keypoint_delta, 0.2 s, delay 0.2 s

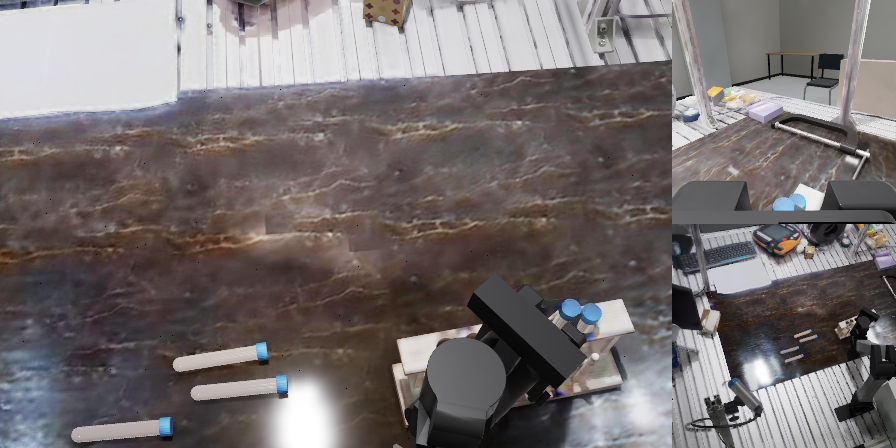R 217 677 295, 74 5 67, 67 3 -74, 15. Camera 805, 0 86 50, 100 0 0

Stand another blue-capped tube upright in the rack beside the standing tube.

R500516501511502488490501511
